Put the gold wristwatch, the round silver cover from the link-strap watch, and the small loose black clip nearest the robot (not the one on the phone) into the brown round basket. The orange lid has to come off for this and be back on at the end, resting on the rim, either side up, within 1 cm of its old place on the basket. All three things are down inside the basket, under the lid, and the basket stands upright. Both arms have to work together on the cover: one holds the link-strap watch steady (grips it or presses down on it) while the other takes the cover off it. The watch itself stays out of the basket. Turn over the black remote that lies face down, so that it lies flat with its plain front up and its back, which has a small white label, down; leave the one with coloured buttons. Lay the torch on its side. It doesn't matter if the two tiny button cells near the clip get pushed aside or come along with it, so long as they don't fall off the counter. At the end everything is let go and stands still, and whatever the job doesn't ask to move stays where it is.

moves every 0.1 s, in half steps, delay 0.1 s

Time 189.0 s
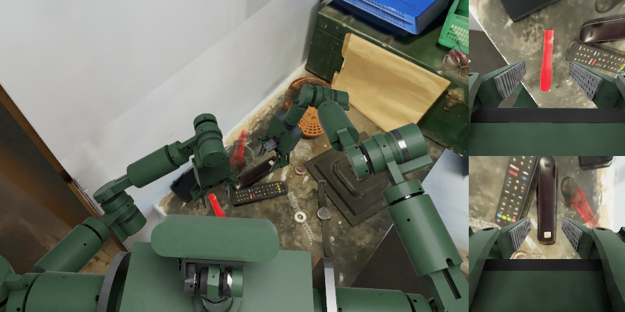C558 R523771411478598501444486581057e560656343 L482764373504600491590500544073e419710350

hold
R499508502
R498518503500498500500
R498522503
R496522505500496500500
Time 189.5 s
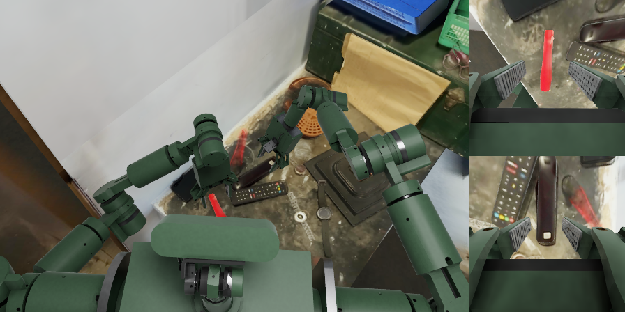C558 R522774411478598501443486581057e560658344 L482764373504600491590500544073e419710350

R496522505
R496522502
R497520500
R500520500
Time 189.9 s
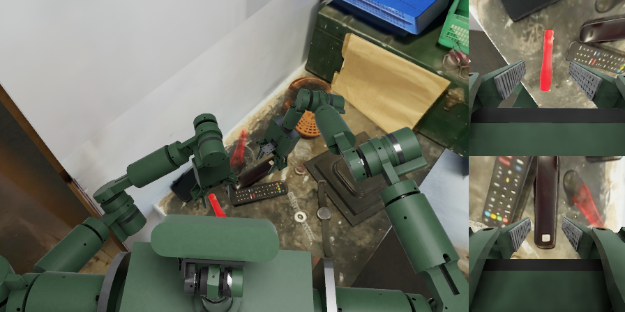C558 R521778412478598500442486580057e560663345 L482764373504600491590500544073e419710350

R500520500
R500520500
R500516500
R500510500
